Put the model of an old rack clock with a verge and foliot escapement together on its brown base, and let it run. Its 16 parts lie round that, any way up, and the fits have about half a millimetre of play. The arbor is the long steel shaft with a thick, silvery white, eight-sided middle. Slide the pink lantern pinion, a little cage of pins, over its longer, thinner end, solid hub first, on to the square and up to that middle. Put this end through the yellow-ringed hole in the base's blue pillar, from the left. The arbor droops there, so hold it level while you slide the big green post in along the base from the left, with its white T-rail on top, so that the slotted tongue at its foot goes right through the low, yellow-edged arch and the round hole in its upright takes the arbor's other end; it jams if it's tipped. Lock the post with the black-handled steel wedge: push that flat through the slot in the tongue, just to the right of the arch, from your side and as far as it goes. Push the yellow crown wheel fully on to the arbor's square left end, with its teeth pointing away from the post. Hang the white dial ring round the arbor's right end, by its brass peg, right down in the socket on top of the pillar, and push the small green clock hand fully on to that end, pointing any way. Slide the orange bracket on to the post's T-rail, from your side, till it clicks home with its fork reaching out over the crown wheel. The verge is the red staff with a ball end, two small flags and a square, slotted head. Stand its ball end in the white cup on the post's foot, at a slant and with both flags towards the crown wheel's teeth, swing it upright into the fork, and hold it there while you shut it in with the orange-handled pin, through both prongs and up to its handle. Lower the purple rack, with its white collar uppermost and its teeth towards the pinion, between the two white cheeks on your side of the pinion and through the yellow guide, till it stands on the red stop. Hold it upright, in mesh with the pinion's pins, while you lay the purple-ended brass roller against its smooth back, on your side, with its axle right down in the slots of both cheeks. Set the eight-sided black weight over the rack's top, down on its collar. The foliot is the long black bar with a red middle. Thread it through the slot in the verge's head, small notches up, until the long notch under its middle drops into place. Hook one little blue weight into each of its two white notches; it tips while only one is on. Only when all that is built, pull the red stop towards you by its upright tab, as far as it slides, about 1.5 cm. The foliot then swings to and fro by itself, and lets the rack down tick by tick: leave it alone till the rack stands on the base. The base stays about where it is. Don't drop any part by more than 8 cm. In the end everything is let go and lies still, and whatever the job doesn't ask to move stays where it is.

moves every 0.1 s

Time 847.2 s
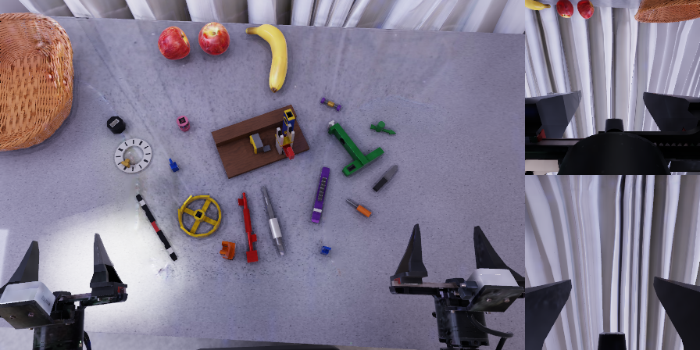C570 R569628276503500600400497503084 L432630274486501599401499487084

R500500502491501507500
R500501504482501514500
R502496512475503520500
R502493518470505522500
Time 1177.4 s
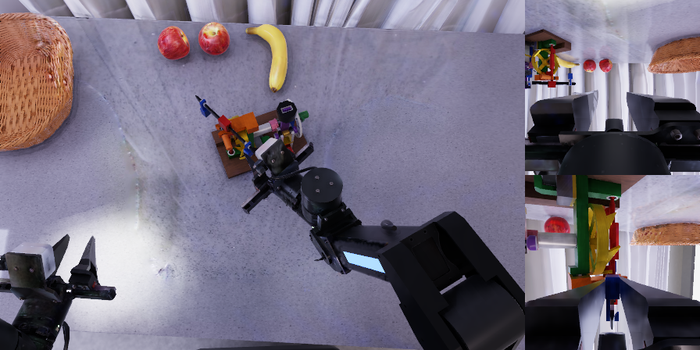C570 R496658320432524569428500430014 L429645277505540592400498506038

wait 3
R500501499499500499514
R500501499499500499514
R500500500500500500511
R500497500
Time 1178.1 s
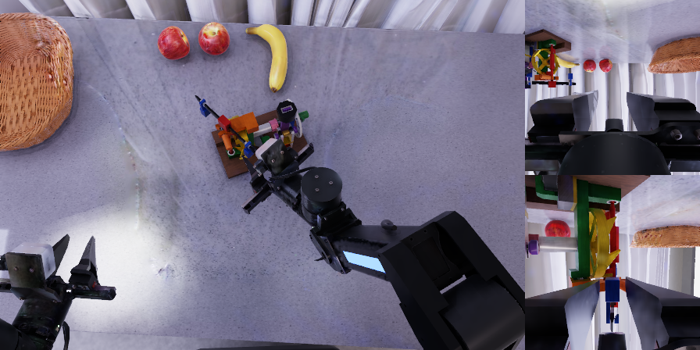C570 R497659320432526569428500430026 L429645277505540592400498506038

R500497500
hold
hold
R506493490500499502500
R512488480500497503500
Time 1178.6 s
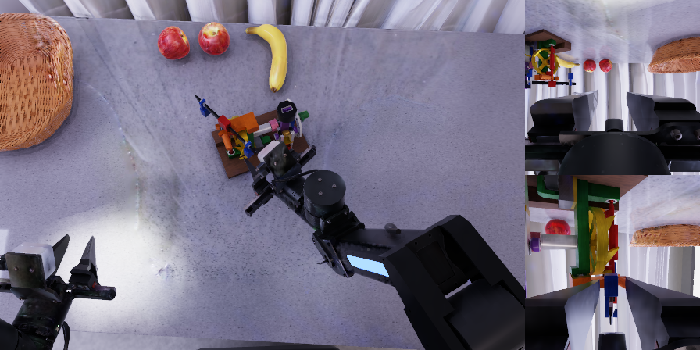C570 R498658318432525569429499430026 L429645277505540592400498506038

R524486483497498509500
R534488491493499514500
R545496511487501521500
R549501526484501525500
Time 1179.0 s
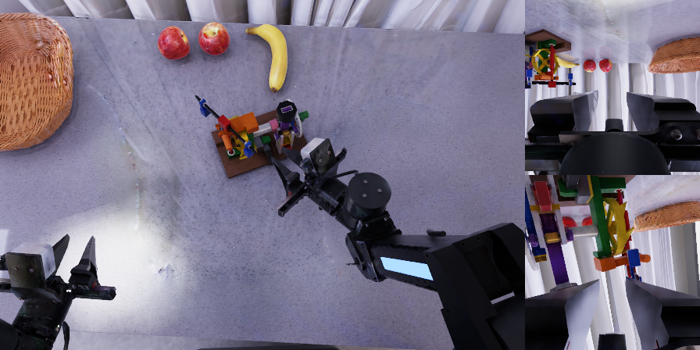C570 R510654317429519568430484431026 L429645277505540592400498506038

R550511535485499523487
R547518535486495519487
R542522537497487510486
R539523540507480503493
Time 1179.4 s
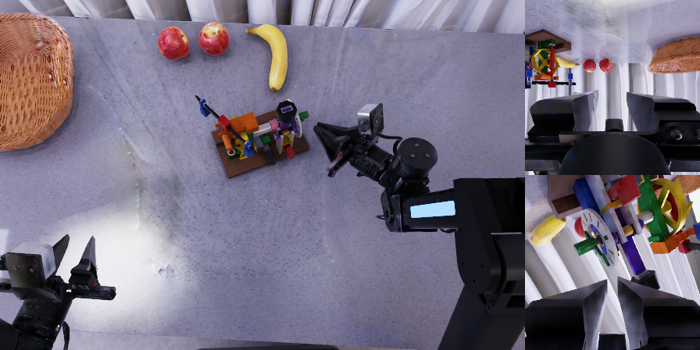C570 R532660336421509561441460430007 L429645277505540592400498506038

R528523536519475495491
R519522531526474491500
R502519519529477491500
R489517509527481492500
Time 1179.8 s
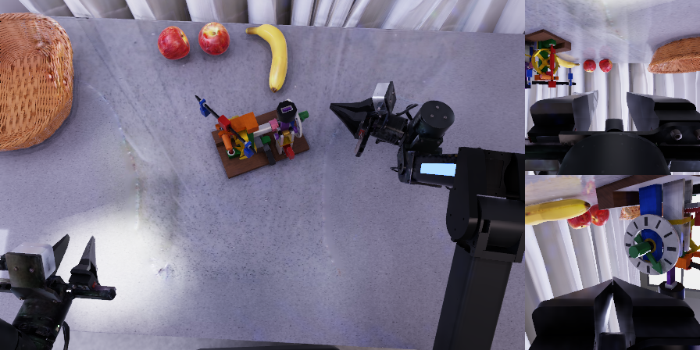C570 R539665349409501541459488410000 L429645277505540592400498506038

R478514498515489496500
R472510493504495499500
R480508494
R492507498
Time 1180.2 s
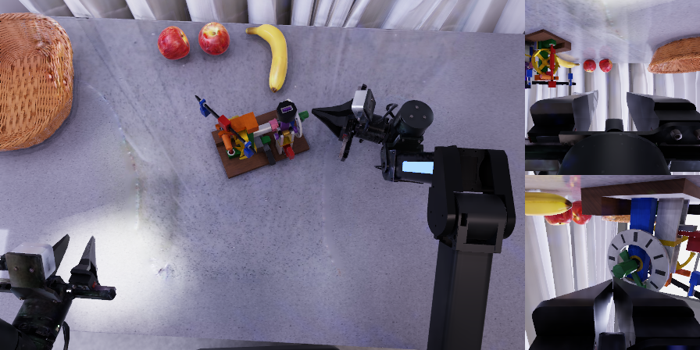C570 R530667348405499530470503405000 L429645277505540592400498506038

R501506500497501500500
R502506500497501500500
R501506500497501500500
R501505500
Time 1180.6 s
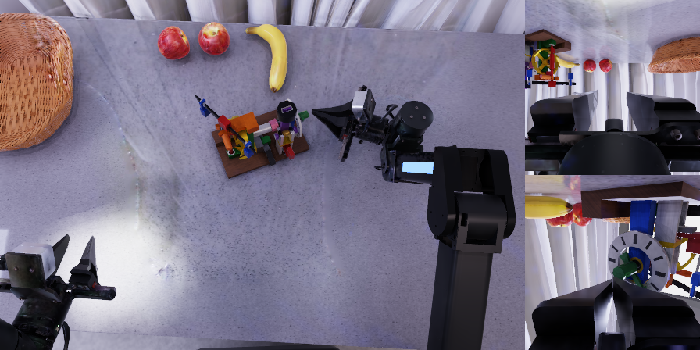C570 R530668348405499531469502405000 L429645277505540592400498506038

R501504500
R501503500
R500502500
hold
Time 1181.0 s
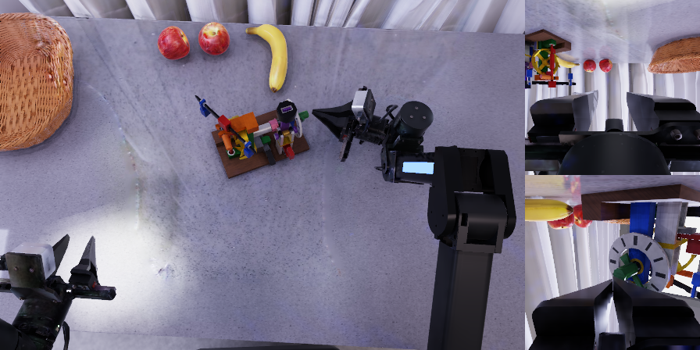C570 R530669348405500532468500405000 L429645277505540592400498506038

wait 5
R499501499
R498501498
R497501498
R496500499
R496499499
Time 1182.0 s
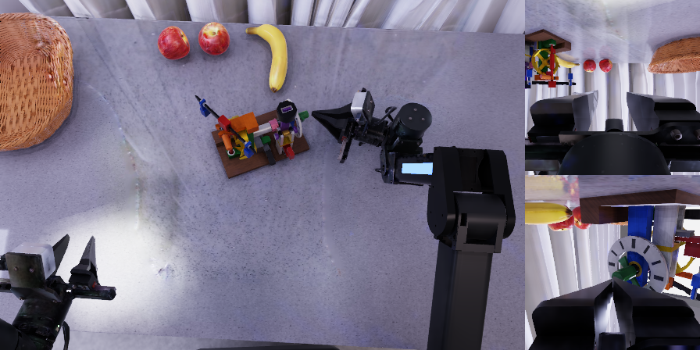C570 R530670347405500532468500405000 L429645277505540592400498506038

R495499498
R495498498
R496498499
R496497500
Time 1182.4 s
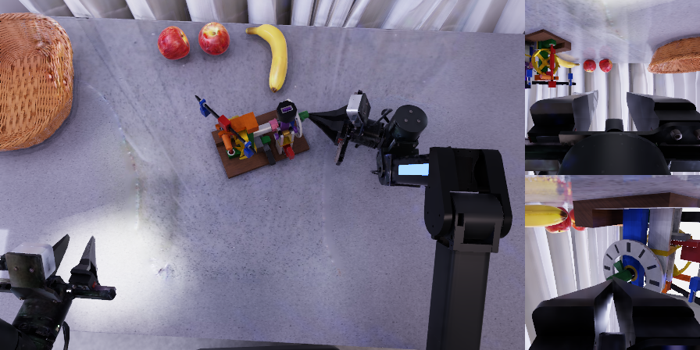C570 R528670346405500532468499405000 L429645277505540592400498506038

R496496500
R497496499
R497496499
R497495499
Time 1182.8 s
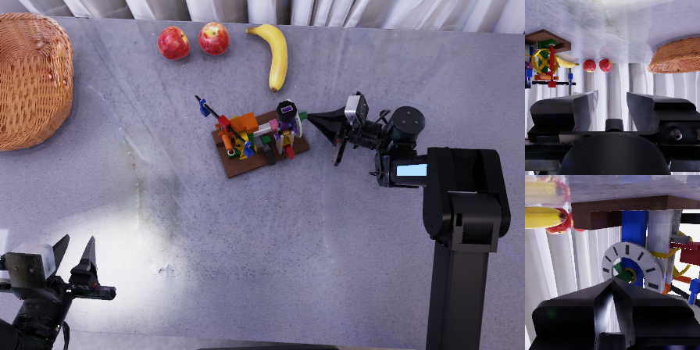C570 R527671346405500533467499405000 L429645277505540592400498506038

R498495500
R500494501
R500494501
R501495501
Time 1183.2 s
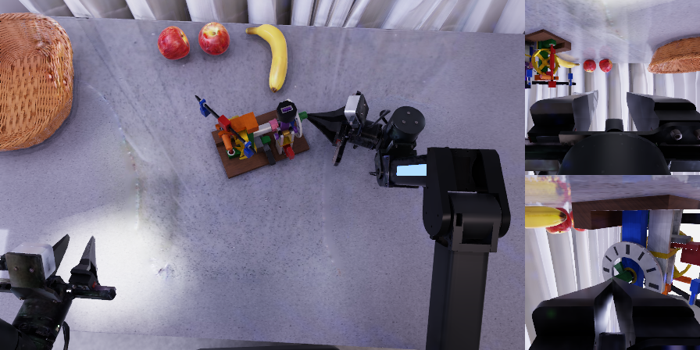C570 R527671346406500533467499406000 L429645277505540592400498506038

R501495501
R501496500
R501496500
R502496500
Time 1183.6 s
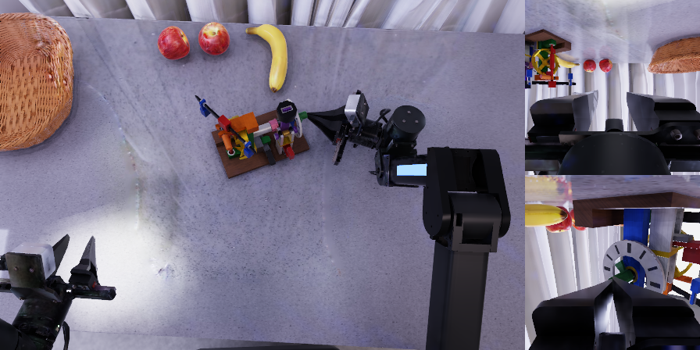C570 R527670347405500533467500405000 L429645277505540592400498506038

R503497500
R503497500
R503497500
R501497500
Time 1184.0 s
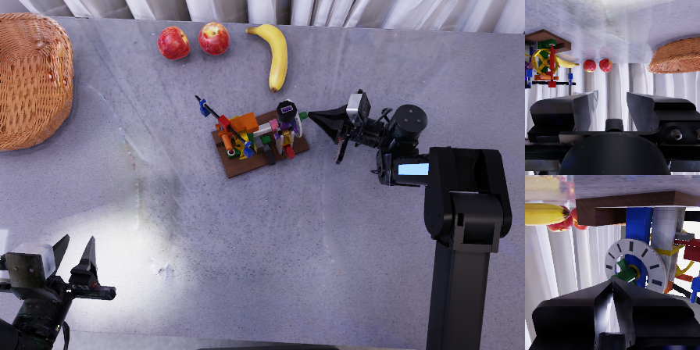C570 R528670347405500533467500405000 L429645277505540592400498506038

R501498499
R500498499
R500498499
R500498499
R500498500
R501498500
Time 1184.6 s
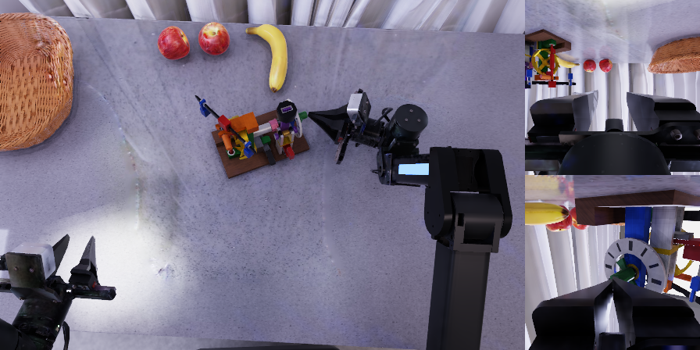C570 R528670347405500532468500405000 L429645277505540592400498506038

hold
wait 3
R513497504
R527496509499502500500
R522477496499508499500
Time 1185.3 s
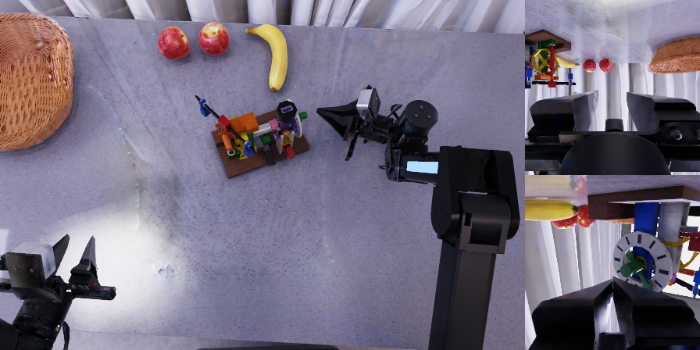C570 R534668348406500534466499406000 L429645277505540592400498506038

R507459479499512499500
R481456469498518498500
R468470466494524497500
R463497464490531494500
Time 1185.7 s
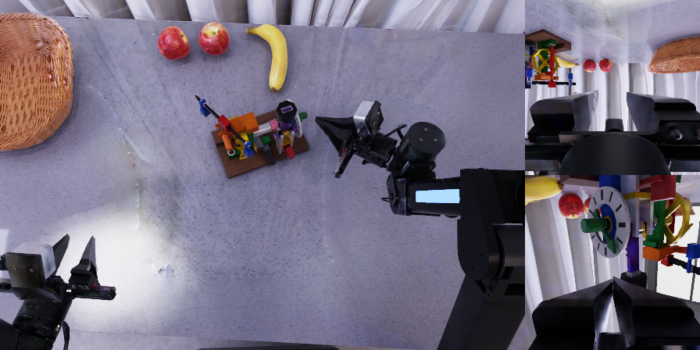C570 R530656336414505551449496414000 L429645277505540592400498506038

R467511465489535492500
R476530463490535489500
R483539461492533487500
R487548481495522489500
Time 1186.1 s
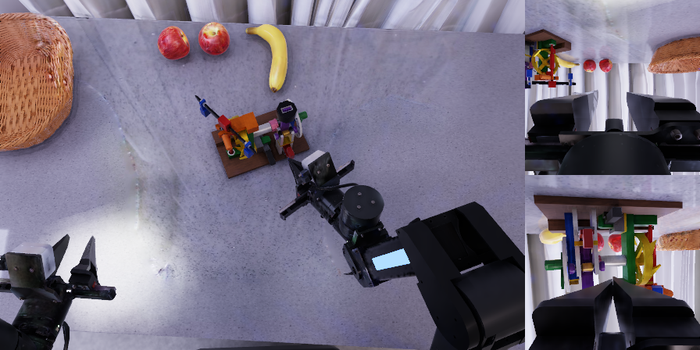C570 R516668317444528578418497443000 L429645277505540592400498506038

R487550503498511492500
R489545514498504496500
R488536513498500498500
R493519507
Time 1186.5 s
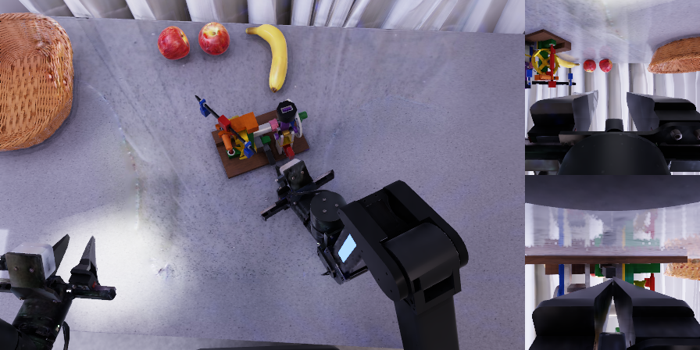C570 R511684321450534580415500447000 L429645277505540592400498506038

R498507501
hold
hold
R498500501
R498500503
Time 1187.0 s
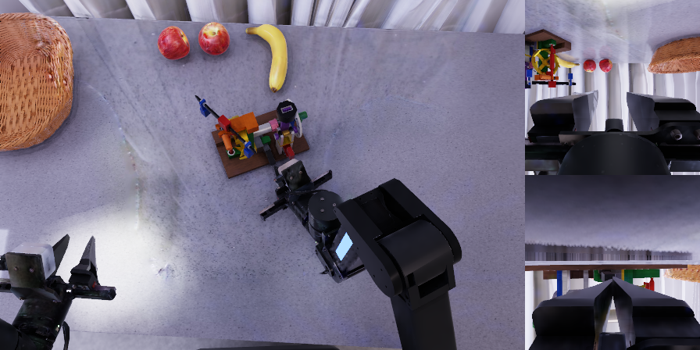C570 R510685321450533580415500447000 L429645277505540592400498506038

R498500503
R499502503
R500502502
R500502502
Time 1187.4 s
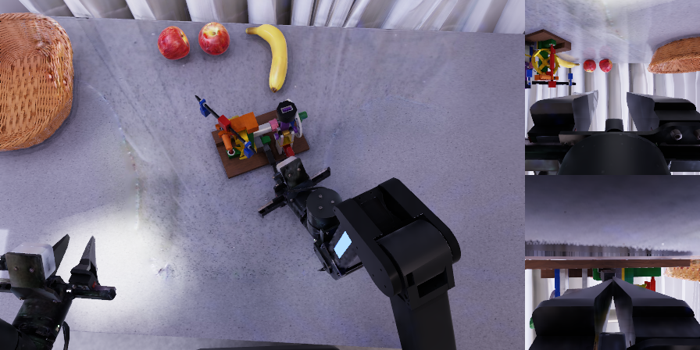C570 R510684323450533580415500447000 L429645277505540592400498506038

R500502503
R500502503
R500502503
R500503503
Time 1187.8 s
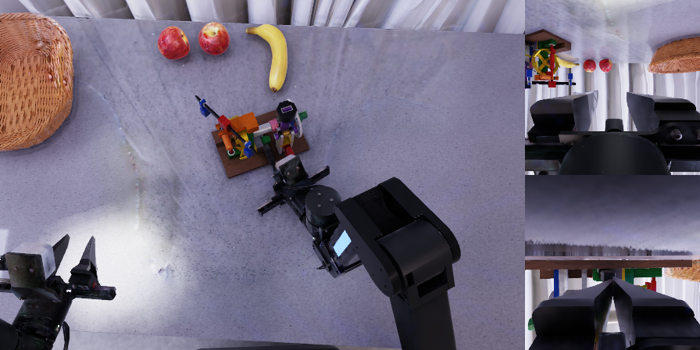C570 R509684323450533580415500447000 L429645277505540592400498506038

R500503503
R500500500
hold
hold
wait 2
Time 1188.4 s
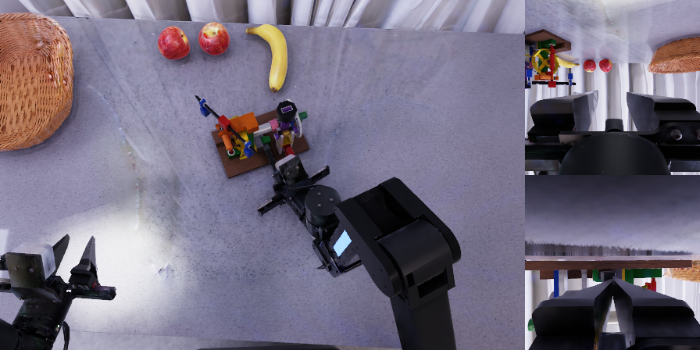C570 R509685323450533580415500447000 L429645277505540592400498506038

R501500499
R501501498
R501500498
R501499498
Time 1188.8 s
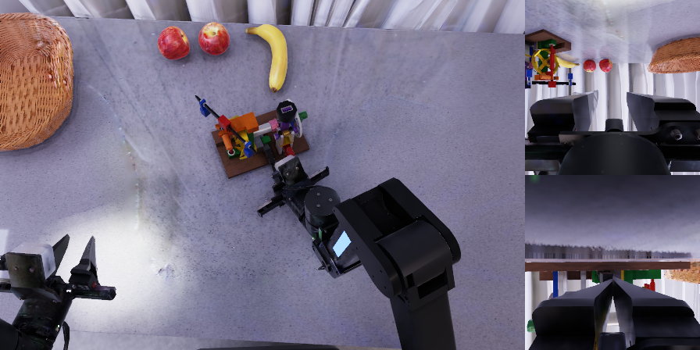C570 R509685323450534580415500447000 L429645277505540592400498506038

R501498499
R501497499
R501497499
R501496499
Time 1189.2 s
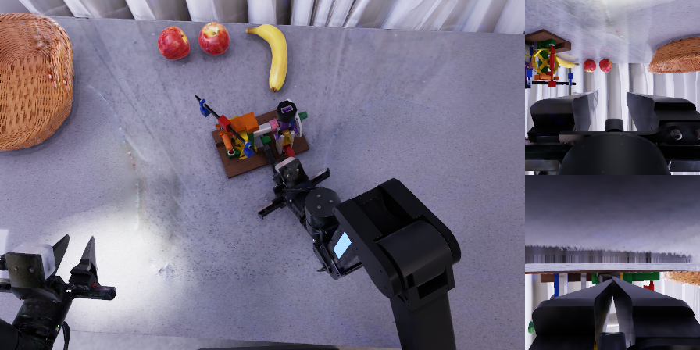C570 R510686322450535579415500447000 L429645277505540592400498506038

R501496499
R500496499
R500496500
R500496501
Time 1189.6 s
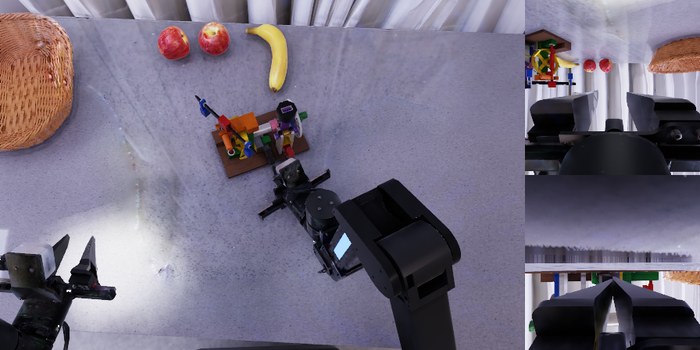C570 R510685322450535579415500447000 L429645277505540592400498506038

R500496501
R500496501
R500497501
R500498501
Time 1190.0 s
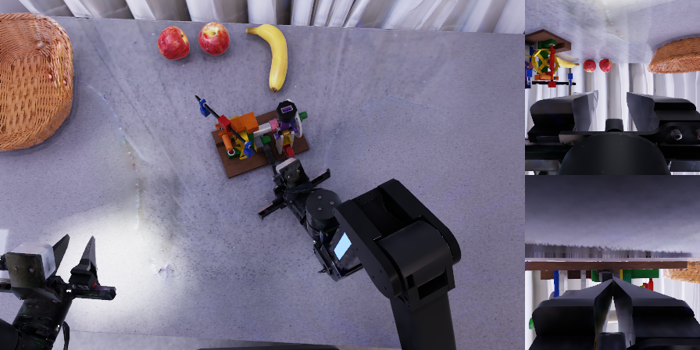C570 R510685322450534580415500447000 L429645277505540592400498506038

hold
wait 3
R509502487497501499500
R517505475494503498500
R527490482488510495520
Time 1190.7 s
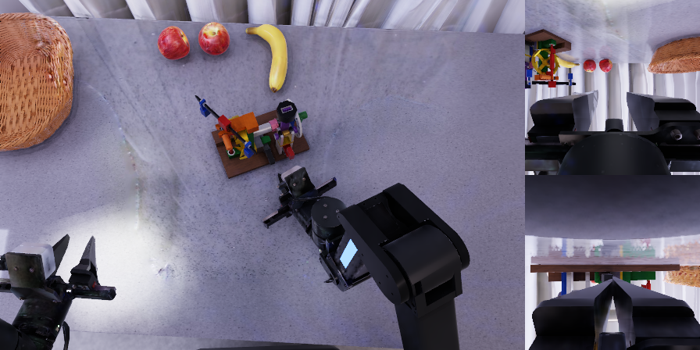C570 R514685316453540579414500449002 L429645277505540592400498506038

R533474495484516493520
R523467512489513495519
R512477517494508497506
R503493509496503499500
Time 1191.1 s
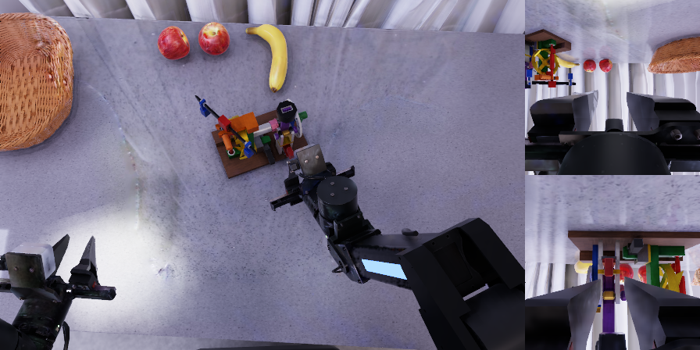C570 R520672321466548581408500461023 L429645277505540592400498506038

R502499503
R501504499
R501502499
hold
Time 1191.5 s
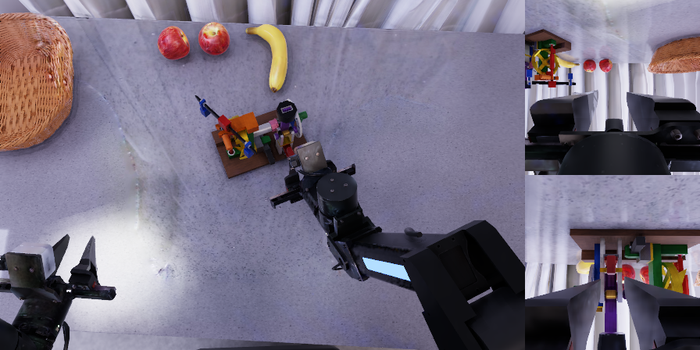C570 R521672321467549581408500462023 L429645277505540592400498506038

hold
hold
hold
hold
R499503504
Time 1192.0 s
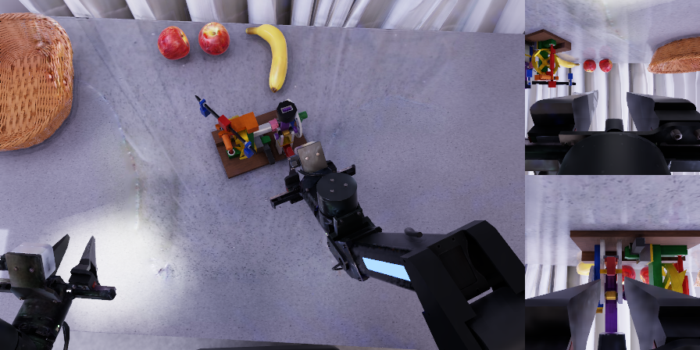C570 R521672321467549580407499462023 L429645277505540592400498506038

R499506507499501500500
R497509510
R496510512
R496510511
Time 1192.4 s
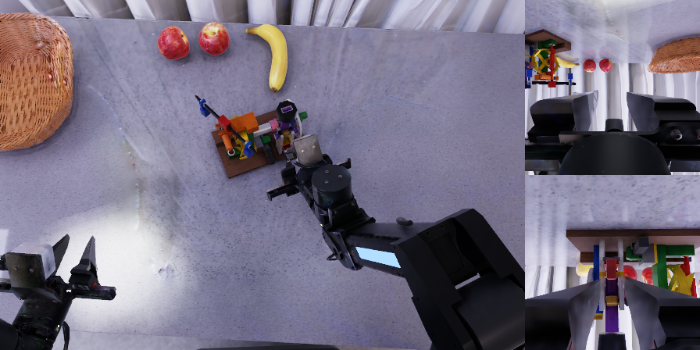C570 R519674325467549581407499463023 L429645277505540592400498506038

R497509509
R498508506
R499506504
R500505502500500499496
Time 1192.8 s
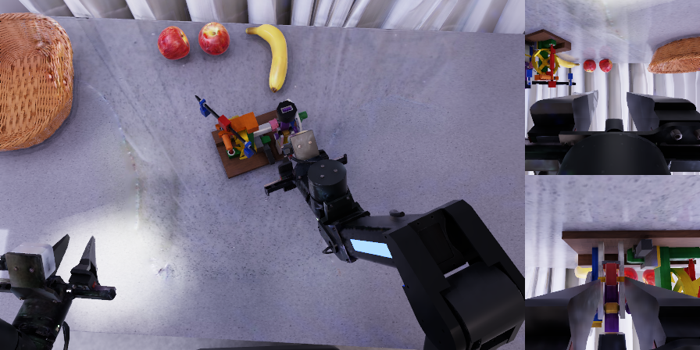C570 R518675328467549581407499463023 L429645277505540592400498506038

R501504500
R501504500
R501503500
R501502500
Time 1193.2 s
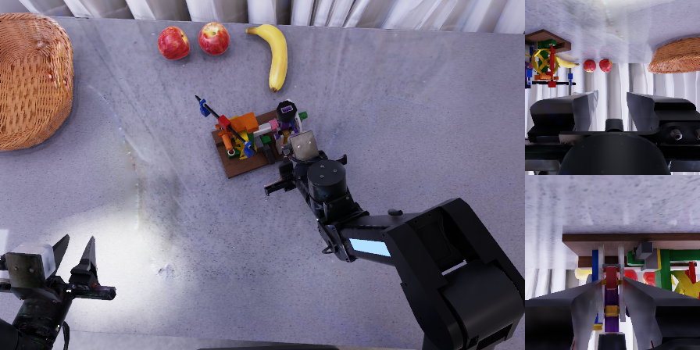C570 R518676328467550581407499463021 L429645277505540592400498506038

hold
R500501500500500500480
R500501500500500500480
R500501500500500500492
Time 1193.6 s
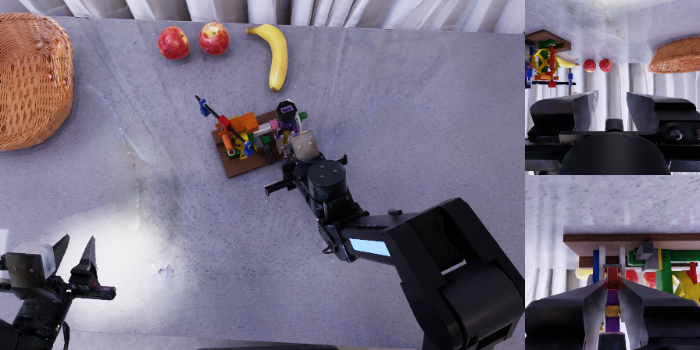C570 R518676328468549581407499463010 L429645277505540592400498506038

R500501500500500500492
R500501500500500500492
hold
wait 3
R501500497
